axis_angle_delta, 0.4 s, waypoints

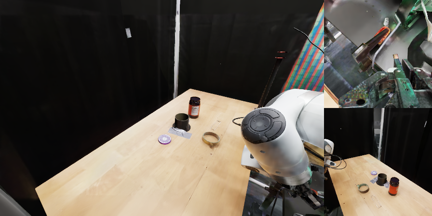R 187 218 66, -43 -48 -76, -73 68 -2, 8. Camera 343 647 469, 58 -66 -49, -75 -66 -1

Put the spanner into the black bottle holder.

position: -0.6 -0.4 1.0; rotation: 0.18 0.98 -0.02 1.6; gripper: 0.0
